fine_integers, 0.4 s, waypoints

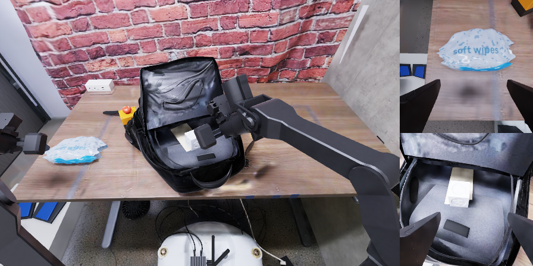R 424 -17 202, 58 36 -73, 53 -85 0, 85. L 385 573 162, 52 0 -85, 1 -100 0, 86. Camera 0 30 625, 70 1 -72, 0 -100 -1
42352,-1670,20168,-26415,-7609,-10429,8510,38508,57261,16234,-30243,-193,-8471,8583

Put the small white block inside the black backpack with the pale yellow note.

37064,-11050,22035,-25777,-8363,-10714,8600,38497,57333,16147,-30225,-201,-8469,8580
